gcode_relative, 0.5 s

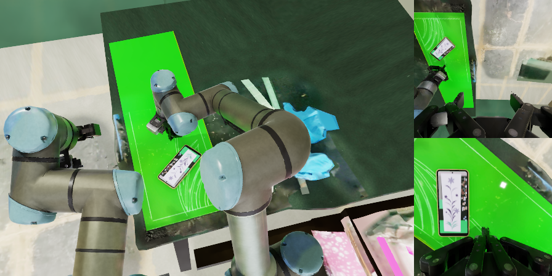R 532 31 72, 1 0 -100, 77 63 1, 0. L 372 290 424, 49 2 -87, -2 100 1, 87. Camera -148 94 1180, 50 -14 -86, -26 -97 1

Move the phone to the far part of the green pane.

T1 G91 G1 X-53.8 Y-2.8 Z-12.5 A0.1 B0.3 C1.0 S55.2
